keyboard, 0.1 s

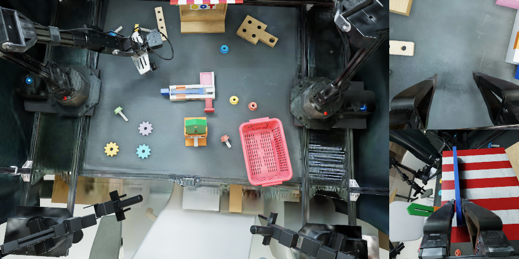R 86 739 557, -83 39 -39, -2 68 73, 8. L -157 1002 455, 47 87 18, 32 2 -95, 59. Camera 1048, 0 98 18, 100 0 0

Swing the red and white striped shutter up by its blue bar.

R> r2 w4 k2 x8
